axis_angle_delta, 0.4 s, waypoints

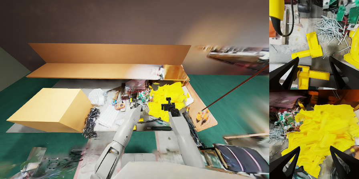R 588 -293 202, 77 -7 -63, 3 -99 14, 89. L 576 39 101, 35 3 -94, 13 -99 1, 89. Base. Camera 159 59 943, 66 0 -75, 0 -100 0

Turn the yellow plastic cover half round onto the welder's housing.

right gripper: 8.9
left position: 0.2 0.6 0.0; rotation: 0.82 -0.05 0.57 0.5; gripper: 8.8
base: 0.0 0.0 0.0
